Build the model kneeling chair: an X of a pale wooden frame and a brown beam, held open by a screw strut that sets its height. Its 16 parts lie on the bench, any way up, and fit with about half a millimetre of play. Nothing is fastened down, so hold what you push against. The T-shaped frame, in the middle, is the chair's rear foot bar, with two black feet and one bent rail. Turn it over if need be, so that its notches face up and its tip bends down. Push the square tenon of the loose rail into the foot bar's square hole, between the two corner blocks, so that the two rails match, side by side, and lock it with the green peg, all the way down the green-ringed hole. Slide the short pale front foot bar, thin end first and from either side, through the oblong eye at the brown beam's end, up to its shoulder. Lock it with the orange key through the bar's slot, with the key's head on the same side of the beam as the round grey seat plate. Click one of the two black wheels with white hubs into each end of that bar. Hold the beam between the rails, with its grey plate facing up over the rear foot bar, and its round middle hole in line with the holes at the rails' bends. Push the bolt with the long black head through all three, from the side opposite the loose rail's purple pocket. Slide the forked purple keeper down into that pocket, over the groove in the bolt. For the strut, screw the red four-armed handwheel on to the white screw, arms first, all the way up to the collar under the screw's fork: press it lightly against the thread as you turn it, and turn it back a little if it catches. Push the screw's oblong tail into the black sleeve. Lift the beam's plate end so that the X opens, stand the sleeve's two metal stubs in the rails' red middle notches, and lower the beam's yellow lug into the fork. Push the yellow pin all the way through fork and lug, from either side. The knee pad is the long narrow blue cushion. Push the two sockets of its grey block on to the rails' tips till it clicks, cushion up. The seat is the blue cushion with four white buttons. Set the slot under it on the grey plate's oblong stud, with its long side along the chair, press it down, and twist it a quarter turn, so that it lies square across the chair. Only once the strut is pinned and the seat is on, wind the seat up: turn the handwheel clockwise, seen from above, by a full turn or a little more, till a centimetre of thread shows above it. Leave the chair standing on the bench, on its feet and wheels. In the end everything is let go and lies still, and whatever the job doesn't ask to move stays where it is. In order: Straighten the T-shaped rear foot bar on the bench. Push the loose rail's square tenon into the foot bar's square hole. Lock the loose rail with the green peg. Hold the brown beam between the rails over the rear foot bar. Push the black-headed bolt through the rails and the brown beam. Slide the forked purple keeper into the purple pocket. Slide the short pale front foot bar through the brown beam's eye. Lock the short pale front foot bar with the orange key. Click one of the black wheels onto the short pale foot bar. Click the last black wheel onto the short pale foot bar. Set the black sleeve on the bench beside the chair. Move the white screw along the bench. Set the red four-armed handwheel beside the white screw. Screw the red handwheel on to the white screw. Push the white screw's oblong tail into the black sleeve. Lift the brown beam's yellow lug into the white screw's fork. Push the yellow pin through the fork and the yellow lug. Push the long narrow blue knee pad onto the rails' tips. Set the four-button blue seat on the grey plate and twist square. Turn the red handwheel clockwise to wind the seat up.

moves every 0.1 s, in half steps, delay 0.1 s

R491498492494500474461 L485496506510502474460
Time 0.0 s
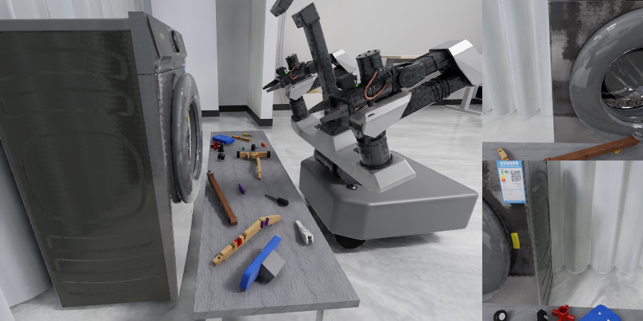C523 R528543595410541489488499599089 L548540431409540491490501600089

R483498486488498447461 L470492508521502450461
R471500479490498432476 L453494515522504437476
R468510471495494428495 L446504522520508433495
R463520472502498428500 L440518521513502429500
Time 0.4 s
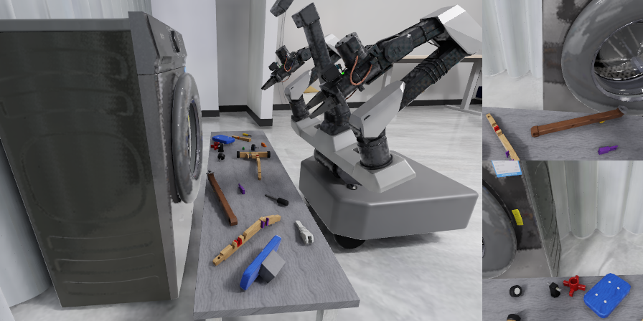C523 R525542592427567485489509599051 L542539433426567499491491599050

R460528468506498428500 L435528530508504429500
R462540449508490429500 L435544553505516430500
R462548453515496428500 L437556550498510430500
R469560446522492429500 L447570557493512432500
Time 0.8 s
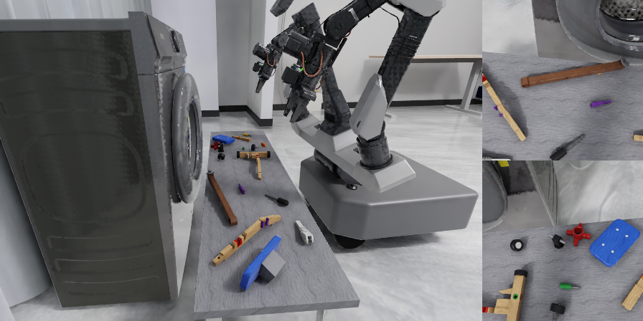C523 R517546586464593488494510599051 L531544439465594504488491599050

R472568440527492432500 L451580562487512433500
R486550460517492457500 L472556542491510458500
R495528484507494483500 L487526518497506485500
R505506498
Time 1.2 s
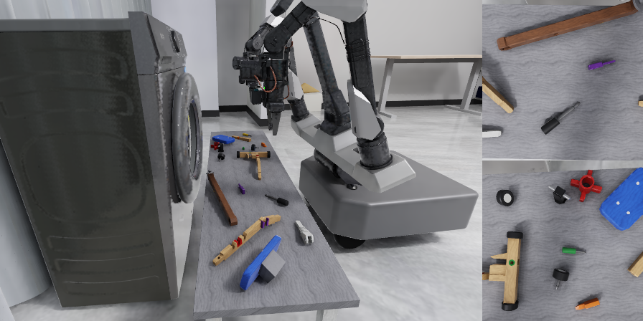C523 R512556578498600499493500600051 L523556448500600500491500600050

hold
hold
hold
R487526465498466499479
R473548430497436498479
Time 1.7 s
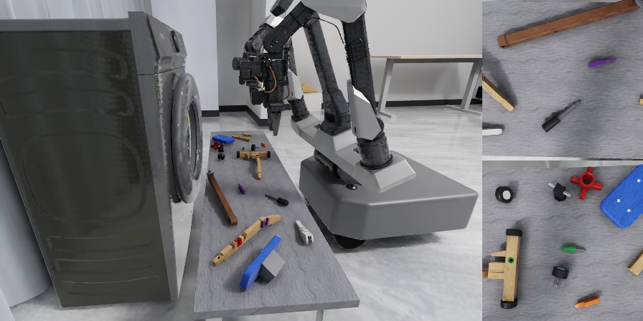C523 R512556576498600499483501599041 L523556448500600500491500600050

R473566406497426498490
R479568403496426500500
R494570400496428500500
R500572399495428502500
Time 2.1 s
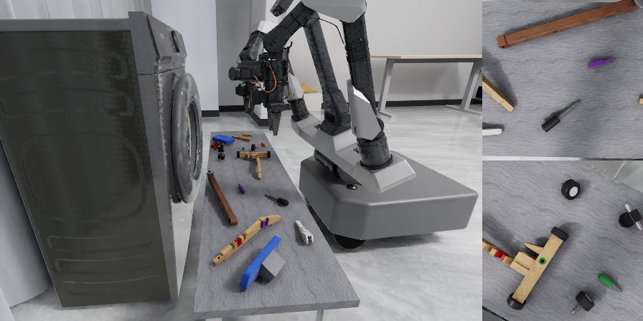C523 R508568558499600495435503576031 L523556448500600500492500600050

R513574395495426502500
R521574397496428502500
R537574399496428502500
R546576399495430504500
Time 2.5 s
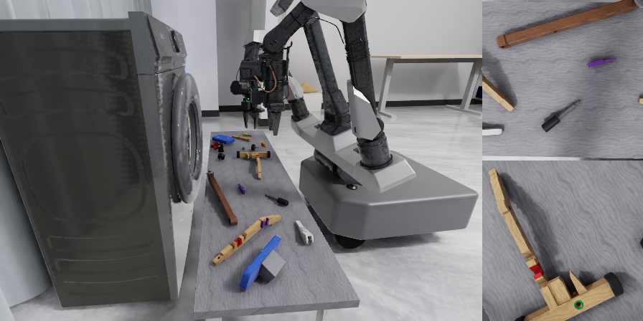C523 R511582538499600491405502532031 L523556448500600500492500600050

R545580420496442502500
R541582440499456502500
R523554472500478500500
R510522490501494498500
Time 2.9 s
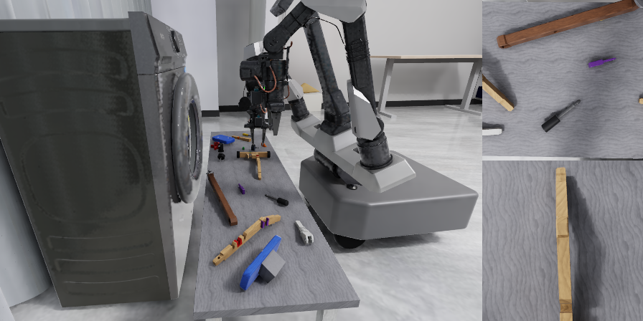C523 R518595526501599490400501501031 L523556448500600500492500600050

R499502497
R498500496
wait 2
R496526495
R493546496
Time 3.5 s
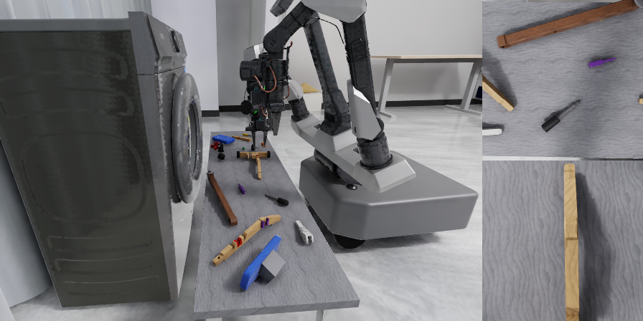C523 R518596525500599489400500501031 L523556448500600500492500600050

R496552500500502500500
R499546502
R502538501
R503532502
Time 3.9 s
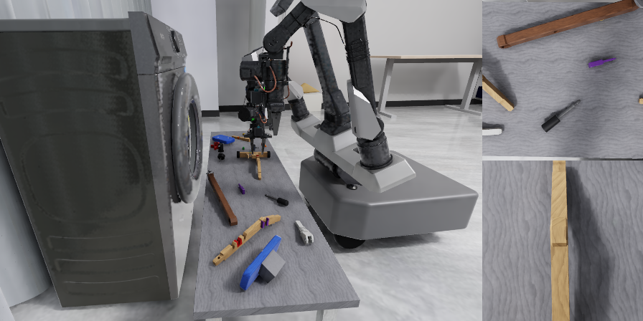C523 R516604524499599487400499502031 L523556448500600500492500600050

R505526503
R503518502
R502516501
R500516500
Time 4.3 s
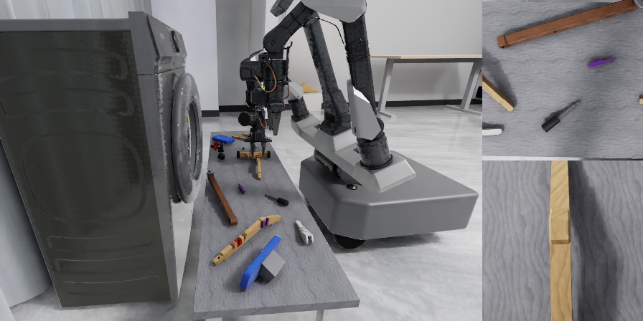C523 R516608524499599488400500501031 L523556448500600500492500600050

R500518500
R501518498
R501514498
R499506497
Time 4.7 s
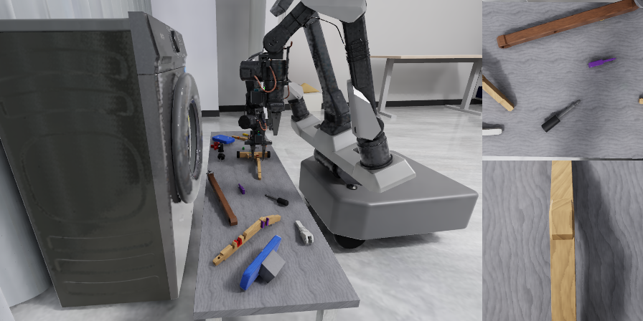C523 R517611524500599489400500501031 L523556448500600500492500600050

hold
hold
hold
hold
R499502502500500500469
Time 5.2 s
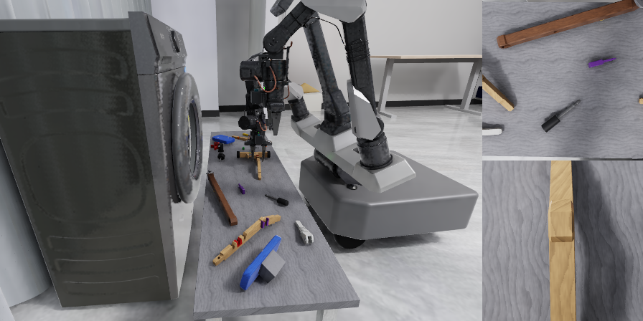C523 R516611523500599488400500501031 L523556448500600500492500600050

R499502502500500500469
R500500500500500500485
R500500500500500500490
R500500500500500500490
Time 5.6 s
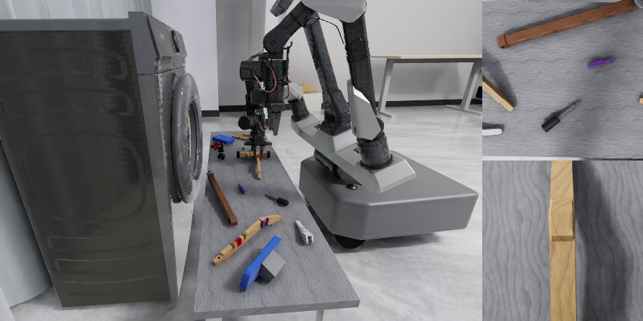C523 R516611523500599488400500501011 L523556448500600500492500600050

R500500500500500500490
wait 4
R501472503
R502444504
R487444523499492502490
R478460536498484503490
R480478544502488501490
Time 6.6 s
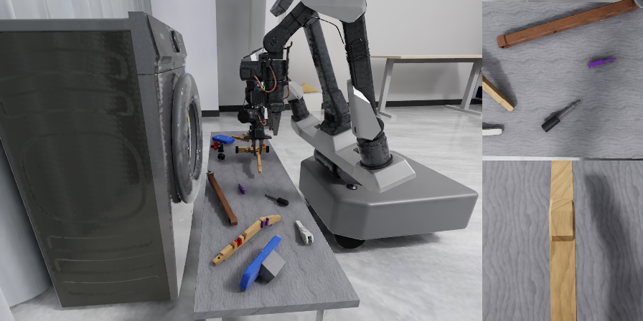C523 R514603527500599488400499495011 L523556448500600500492500600050

R490502526
R495518509
R500524504
R503524506
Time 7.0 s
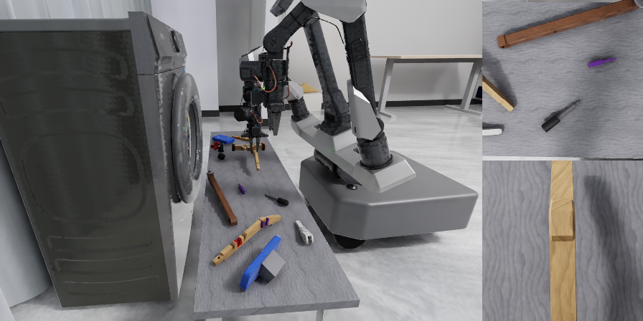C523 R513605530500599488400499493011 L523556448500600500492500600050

R504520505
R502512501
R502510501
R500512500
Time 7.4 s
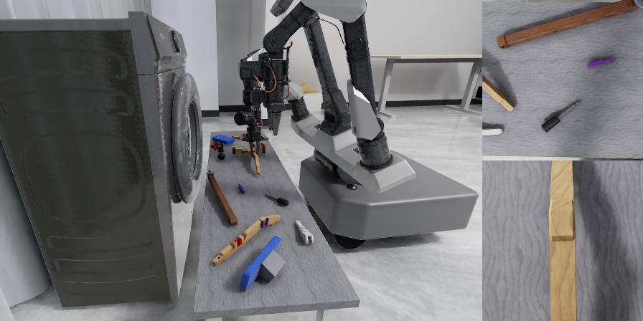C523 R513609531500599489400500493011 L523556448500600500492500600050

R500514500
R502514501
R502508501
hold
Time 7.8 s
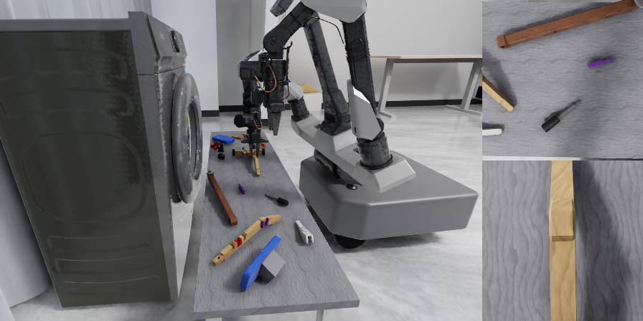C523 R513611531500599489400499493011 L523556448500600500492500600050

hold
hold
R499498502500498500520
R502500501500498500520
R502500501500500500514
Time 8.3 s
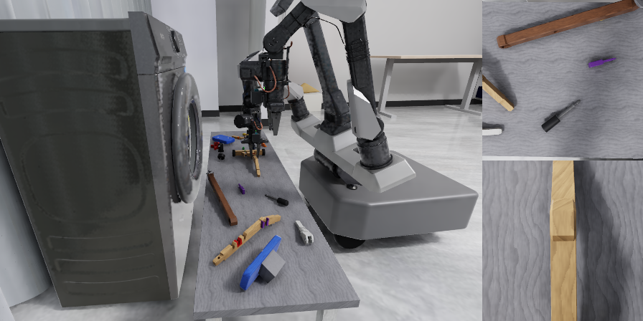C523 R513611531500599489400499492028 L523556448500600500492500600050

hold
hold
hold
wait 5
R501478503 L471536479496484507479
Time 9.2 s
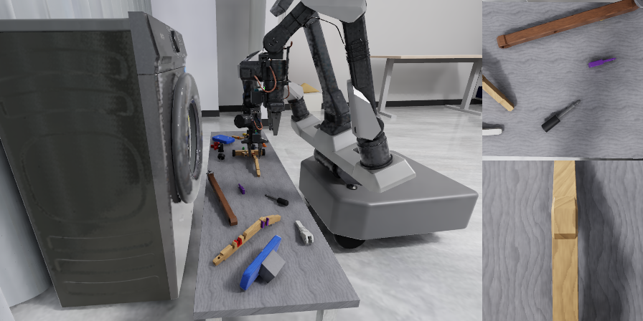C523 R513611531500599489400499492029 L523556448500600500492500600050

R500458504 L441570458495468513479
R499446502 L436590434493460512490
R497446501 L445590423494460510500
R497466501 L454584412493460512500
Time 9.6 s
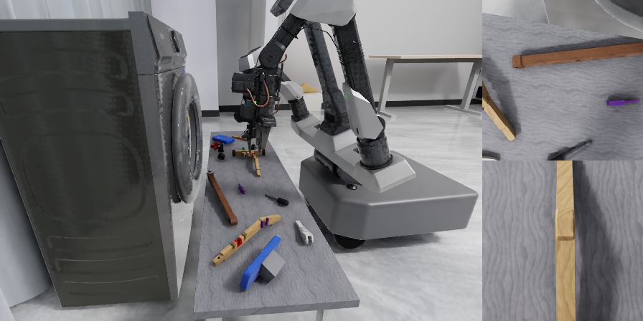C523 R513604532501599489400500492029 L511567440489599497472500596030

R498486499 L462580405490460513500
L474576396490462513500
L484572390490464513500
L497566383488464514500
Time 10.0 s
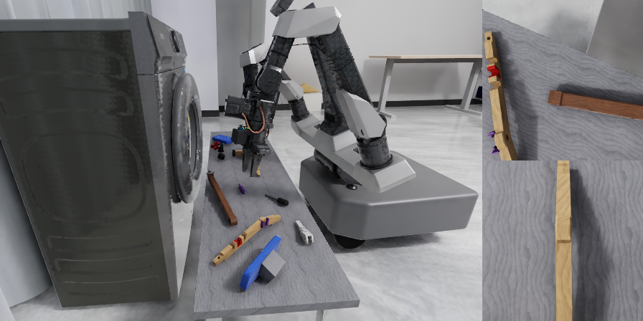C523 R513601531500599488400499492029 L502583418479597485445501584030

L505560381488464514500
L514562402492470509500
L518566420493476508500
L517546457496488502500
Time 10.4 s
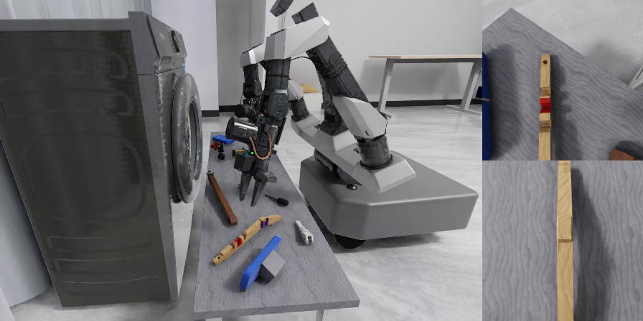C523 R513601532500599488400499492029 L502592400473593475431500572030

L514522487
L504504498
hold
hold
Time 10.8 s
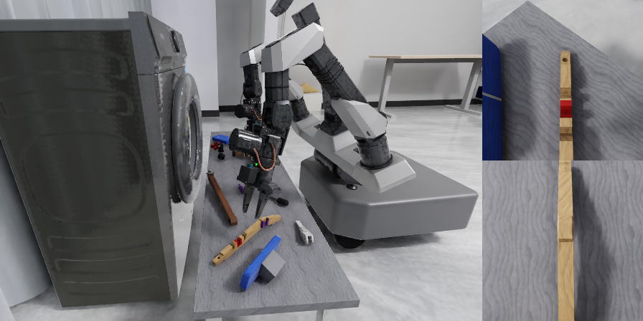C523 R513601532500599488400499492029 L504597396474593473428500569030

hold
L496526495
L492546491
L496554491
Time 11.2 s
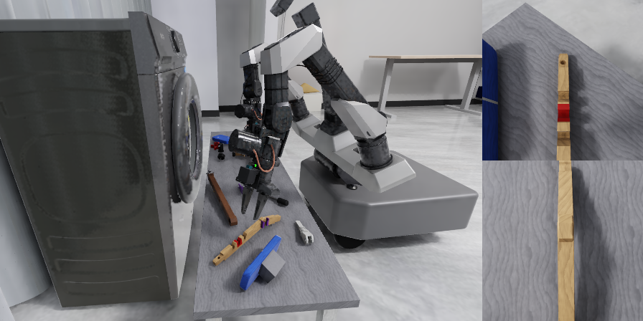C523 R513601532500599488400499492029 L503599396473592473428500570030

L495546493
L494534494500498500500
L494528494
L496522495
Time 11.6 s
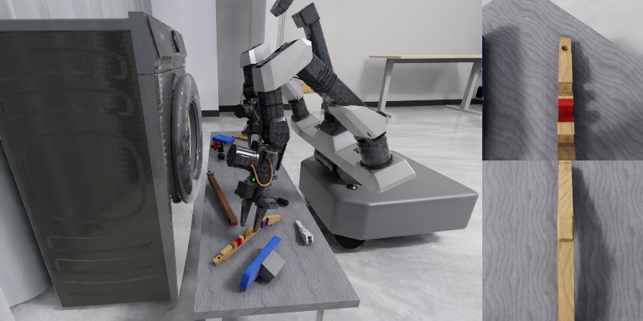C523 R513601532500599488400499492029 L502607394474593473428500569030

L496514495
L496514495
L494514494
L497516494
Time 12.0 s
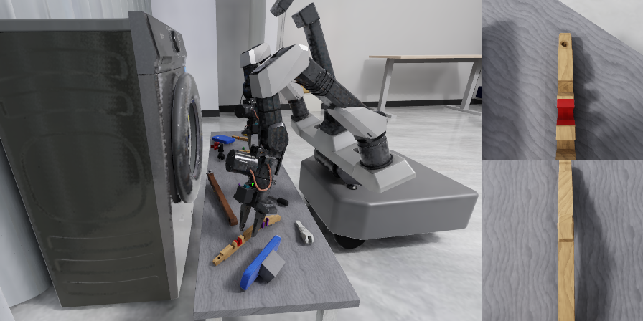C523 R513601532500599488400499492029 L501610394474593473428500569030

L497516494
L496510495
L498506496
L499502497
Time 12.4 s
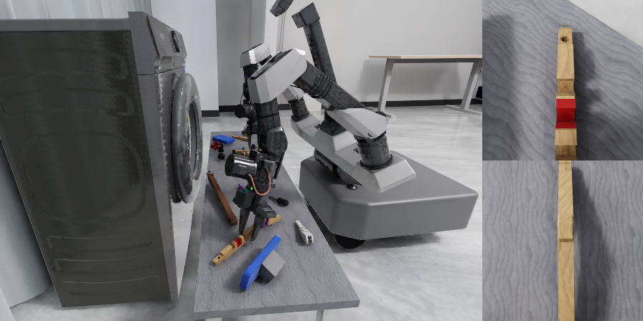C523 R513601532500599488400499492029 L501612394474593473428500569030

hold
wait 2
L499500497500500500470
L499500497500500500470
L498500499500500500485
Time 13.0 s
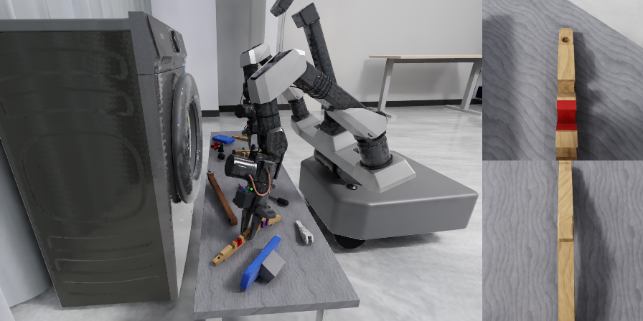C523 R513601532500599488400499492029 L501612393474593473428500569013

L500500500500500500490
L500500500500500500490
L500500500500500500490
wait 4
R502494517499532502500 L501470503501502498490
R505486532498562503500 L501442507
R508482543495568504500 L480428539503522499490
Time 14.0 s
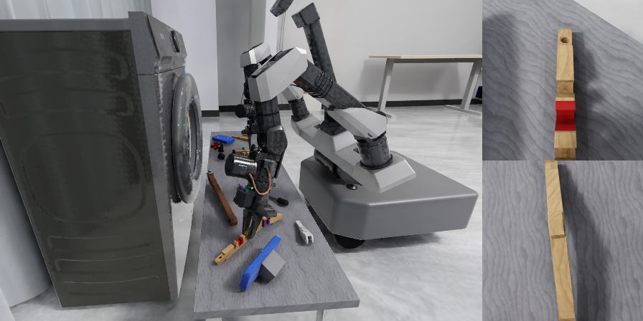C523 R514600535498599489401499515029 L502608394476594474428501569011

R507480541493568505500 L465432570503540499490
R508488543491570504500 L464446604505552496490
R510492543491568504500 L467452619506558494490
R513504546493568505500 L475454626506562494490
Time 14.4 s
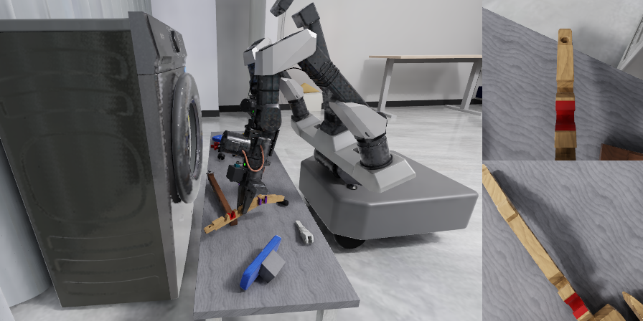C523 R516598542489598487422500563029 L497598411474595485455502589011

R511512545491568504500 L480450624506562497490
R514520549489568503500 L494446625505564498490
R514526552489568503500 L502442623505566498490
R520522555488566500500 L507450626507568499490
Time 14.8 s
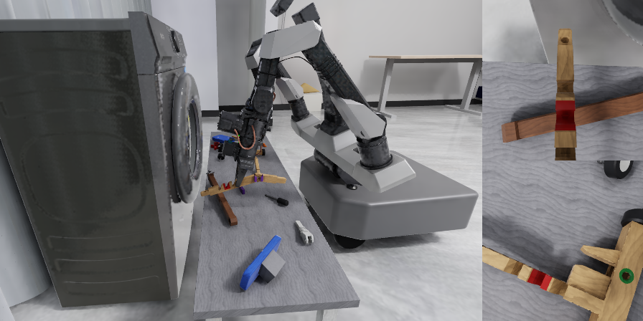C523 R518601550478597486464506593029 L495589435474597500500500600011

R520516557487566499500 L506460627508570502490
R512508536493538501500 L504486631506572501490
R508504518503508499500 L501506632506572501490
L498534630506568501490
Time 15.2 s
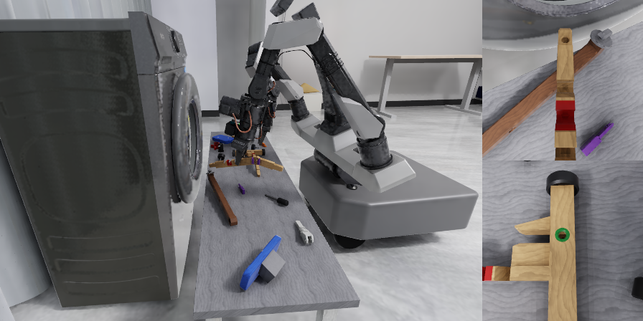C523 R521603558475596488492511599029 L495585460477596516550497587011

L499552624506564501490
R497500498 L507560621506560501490
R497500498 L513558620507560504490
L524558619507558504490
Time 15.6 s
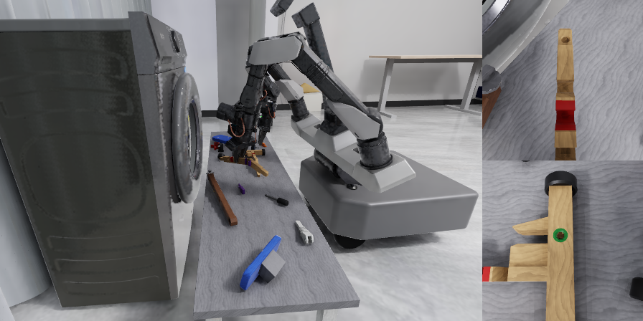C523 R521603558475596488492511599029 L496595483485595529583496556011

L531556616508556507490
L542556616508556507490
L549554613508554507490
L540542592507540504490
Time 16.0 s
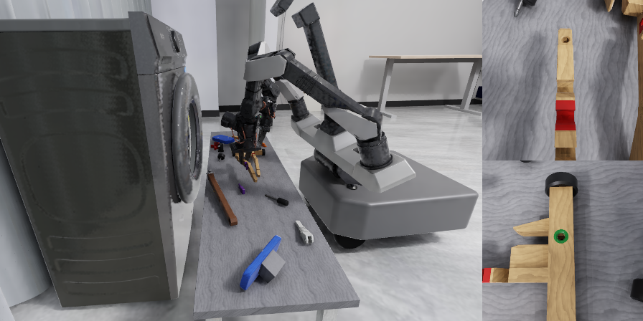C523 R520603558474596488492511599029 L501604503492593537597499524011

L530528570504526500490
L514512536502512501490
L505502512
hold
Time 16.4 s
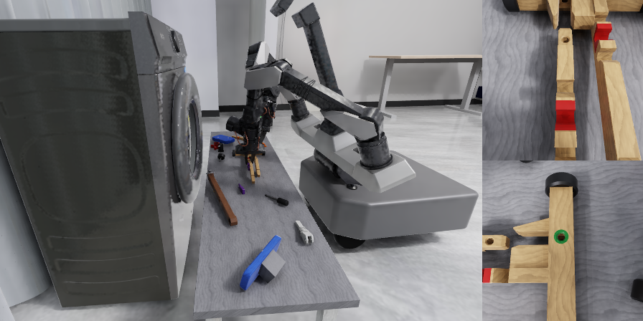C523 R520603558474596488492511599029 L506610514497592540600500508011

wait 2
R494516494
R492530491
R493534492
R498532496
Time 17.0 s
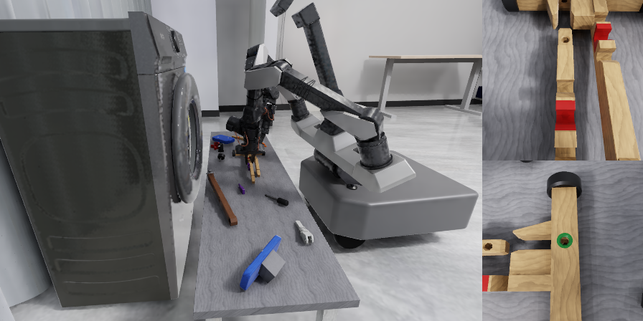C523 R519606556474596488493511599029 L506610514497592540600500508011

R498526496
R498522496
R498514499
R498514499
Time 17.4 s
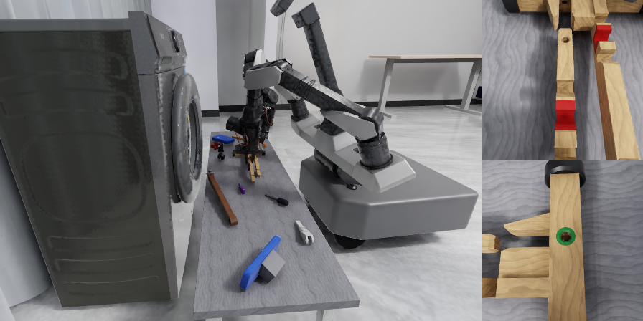C523 R518611556474596488493510599029 L506609514497592540600500508011

R498514499
R498516499
R497514498
R498510499
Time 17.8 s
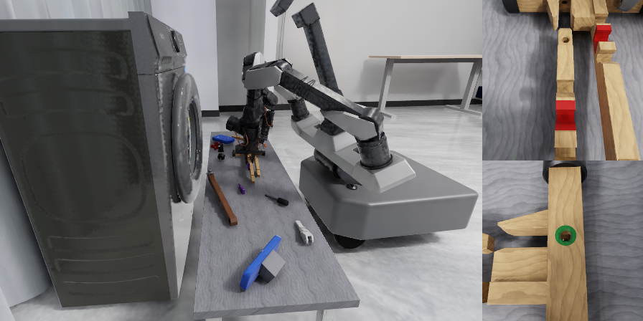C523 R518613555474596488493510599029 L506609514497592540600500508011

R500504500
hold
hold
R500502500498500499470
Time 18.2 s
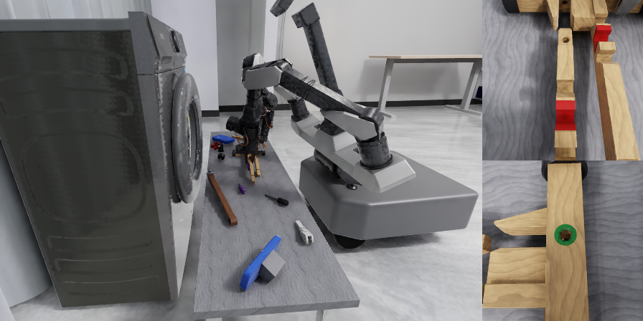C523 R517614555474596488493510599029 L506609514497592540600500508011

R500502500498500499470
R502500501500500500480
R502500501500500500480
R500502500500500500480
hold
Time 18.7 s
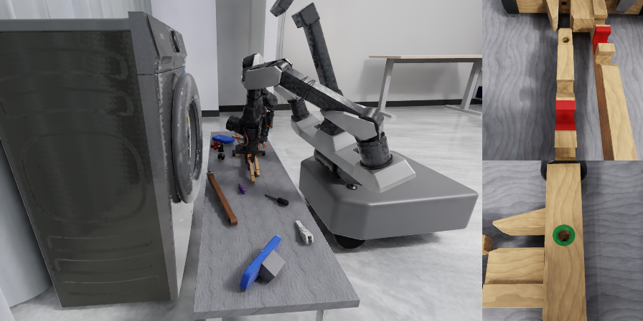C523 R517614555474596488493511599021 L506609514497592540600500508011

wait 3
L496498500502500501490
L491496500502502501490
L494498503
L501500507
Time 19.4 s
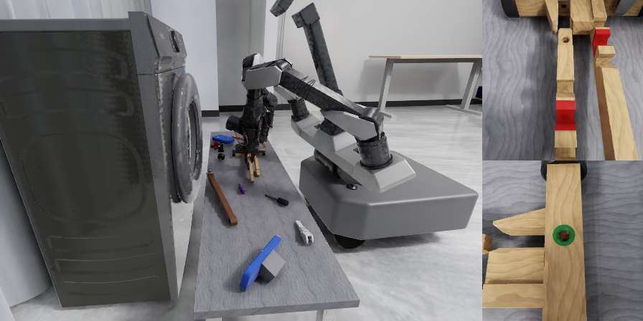C523 R517614555474596488493511599021 L505609515496591541600501507011

L502504504
L503504502
L502504501
L503504499
